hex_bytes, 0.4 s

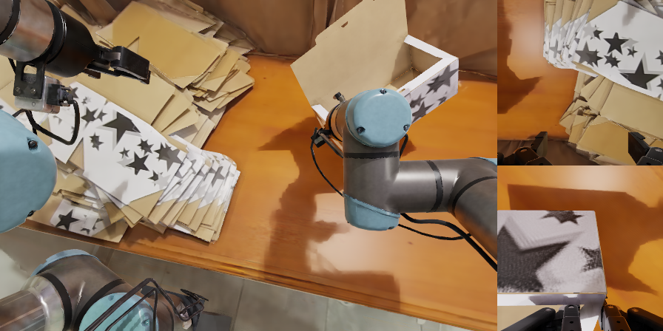R 141 573 405, 1 83 56, -84 31 -45, 21. L -245 343 368, 11 88 47, -97 0 22, 88. Camera 772, -9 88 47, 100 10 0

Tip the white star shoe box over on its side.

A496F778F6DF952432FF7800800800800800800000
